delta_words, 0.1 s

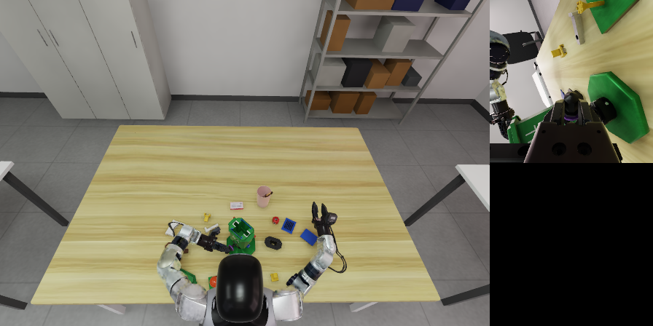R 329 854 503, 0 -9 100, -94 -35 -3, 37. L -52 1021 376, 88 43 -18, -36 87 34, 15. Camera 1116, 2 76 65, 100 -3 0

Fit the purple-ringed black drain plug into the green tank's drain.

R right 0 close 1 L left 1 away 2 tipaway 0 close 15
